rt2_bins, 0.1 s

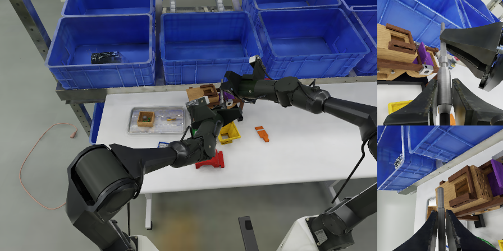R 420 -56 225, 68 56 -47, 0 -65 -76, 8. L 343 -31 210, 85 -46 -26, -24 -78 58, 15. Camera -137 126 733, 62 -7 -78, -11 -99 0

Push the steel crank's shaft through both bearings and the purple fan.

0 128 128 128 128 128 128 255 128 128 128 128 128 128 247
